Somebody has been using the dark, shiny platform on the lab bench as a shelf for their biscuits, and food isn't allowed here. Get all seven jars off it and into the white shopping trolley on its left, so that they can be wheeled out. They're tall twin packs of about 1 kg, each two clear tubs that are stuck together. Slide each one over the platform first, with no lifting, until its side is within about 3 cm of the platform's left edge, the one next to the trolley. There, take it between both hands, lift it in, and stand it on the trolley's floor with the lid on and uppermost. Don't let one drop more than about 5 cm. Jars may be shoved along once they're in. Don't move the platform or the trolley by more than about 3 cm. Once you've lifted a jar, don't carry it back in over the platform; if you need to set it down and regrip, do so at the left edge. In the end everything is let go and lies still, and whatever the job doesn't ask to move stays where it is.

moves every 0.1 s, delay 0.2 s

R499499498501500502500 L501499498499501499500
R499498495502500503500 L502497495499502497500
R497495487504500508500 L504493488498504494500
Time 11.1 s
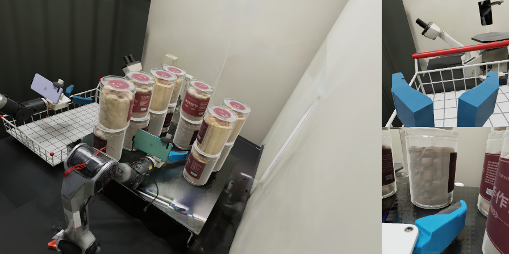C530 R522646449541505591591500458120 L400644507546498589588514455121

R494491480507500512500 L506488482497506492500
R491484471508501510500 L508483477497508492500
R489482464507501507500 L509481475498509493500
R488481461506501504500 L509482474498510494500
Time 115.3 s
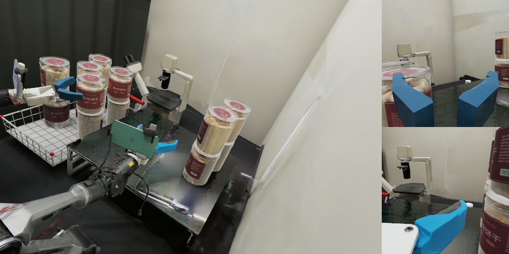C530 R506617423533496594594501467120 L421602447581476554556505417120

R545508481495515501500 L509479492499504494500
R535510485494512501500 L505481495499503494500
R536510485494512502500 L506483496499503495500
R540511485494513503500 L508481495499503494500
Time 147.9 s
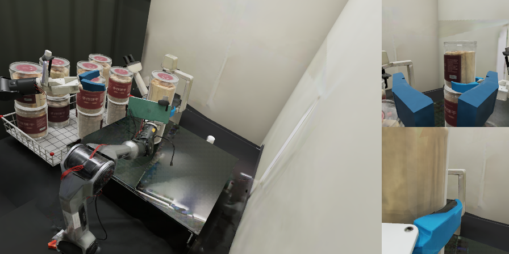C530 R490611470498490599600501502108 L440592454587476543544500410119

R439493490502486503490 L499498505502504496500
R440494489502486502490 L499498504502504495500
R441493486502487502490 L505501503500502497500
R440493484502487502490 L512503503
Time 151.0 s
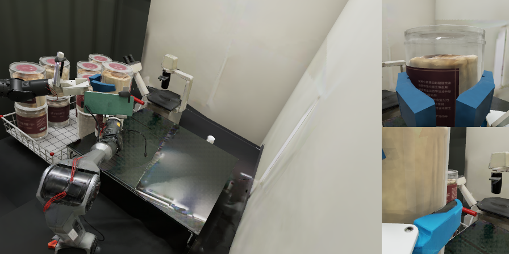C530 R449611458471495596596503529107 L449591454587476542543498410106

R497471496508499499490 L496478492505501496490
R497471496508499499490 L496478492504501495490
R497471496508499499490 L495478492504501495490
R497472496508499499490 L496479493505501496490
R497470496508499499490 L493476491505501496490
R497467496508499499490 L491474490505501495490
R497466496508499499490 L491473491504501495490
R498465497509500499490 L492471491505501495490
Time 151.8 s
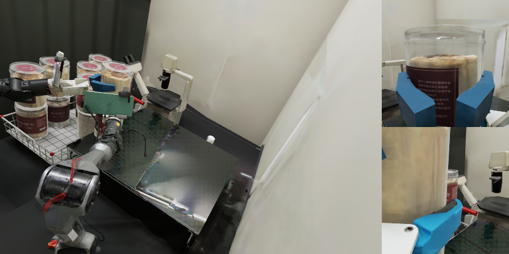C530 R449611458471495596595504529107 L448591454587476542543498410106

R496464493509499499490 L490471488505501495490
R493464490508499499490 L488471485505501495490
R483464482508499499490 L478471476504500495490
R474463475508498499490 L469470469505500495490
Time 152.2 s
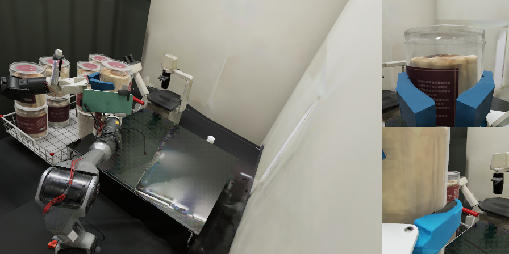C530 R447609456470495595595504530107 L446589452587476543544498410106

R466467473508497499490 L461475467505499496490
R463473474508497500490 L459481469504499496490
R465478478507497500490 L461485472504498496490
R463481483507496500490 L460489478504498496490
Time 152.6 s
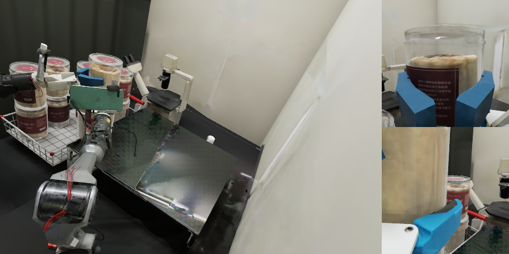C530 R435605449467494594594503533107 L435585444586475545546499411106

R461483487507496500490 L458491482504497496490
R461484490506496500490 L458492485503497496490
R459487496506495500490 L458495491502495496490
R458490501506494499490 L457499497501494496490
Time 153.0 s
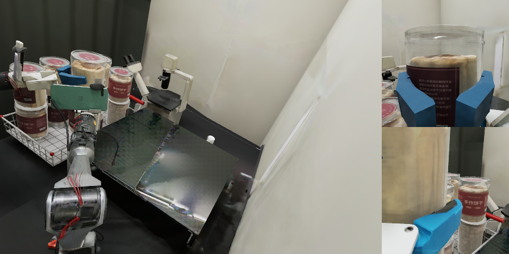C530 R424605444462493592592503538107 L424585439584473546549502413105

R459492504506493499490 L459501500501493496490
R461497508506492499490 L461506504501492496490
R462501511506491500490 L462510507501491497490
R465502512506491500490 L465512508501491497490
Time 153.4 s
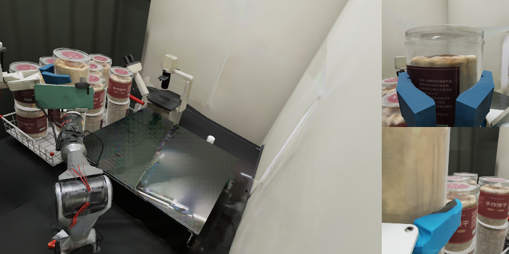C530 R411608444455493589589503545107 L411588440580472553555502417105

R474510511506493500490 L474519507501493497490
R484516509507494500490 L482525505502495496490
R490520508507496500490 L487528503502496496490
R499524507507498501490 L494529500502498496490
